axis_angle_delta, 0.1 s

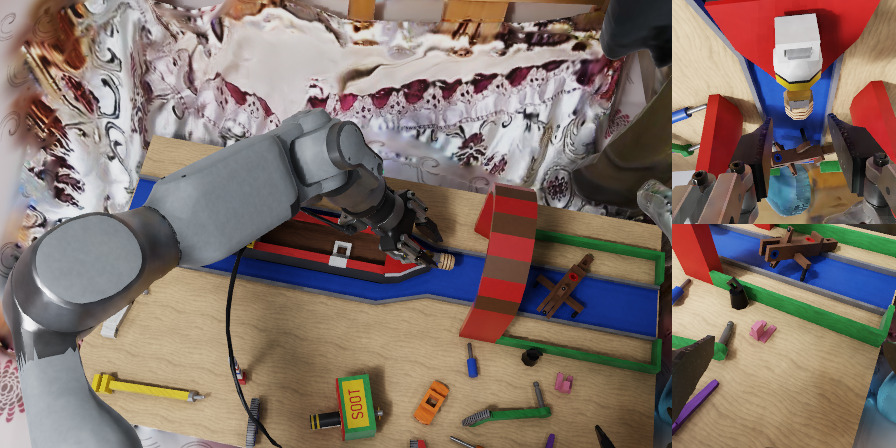R 301 -326 233, 79 23 -57, 27 -96 -1, 100. L 539 -76 211, -12 -61 -78, 98 -19 0, 36. Camera 106 59 1290, 40 1 -92, 3 -100 0

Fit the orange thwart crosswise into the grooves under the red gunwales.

left position: 0.1 0.2 0.3; rotation: -0.60 -0.27 0.75 0.1; gripper: 3.6
